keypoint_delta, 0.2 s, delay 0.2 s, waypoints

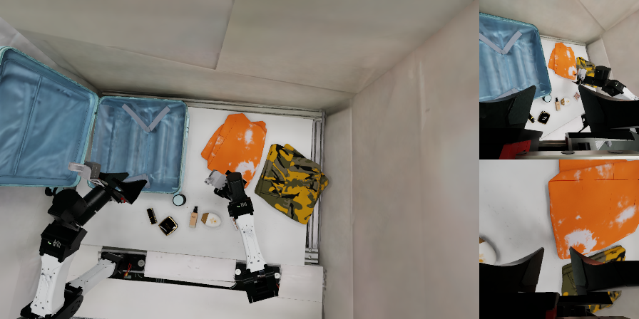R -29 1084 69, -35 82 45, 56 -20 80, 58. L -349 800 69, 51 42 75, 83 -47 -30, 95. Camera 1170, 1 99 16, 100 -1 0

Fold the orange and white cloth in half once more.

R489503519502499503487495500 L500500500
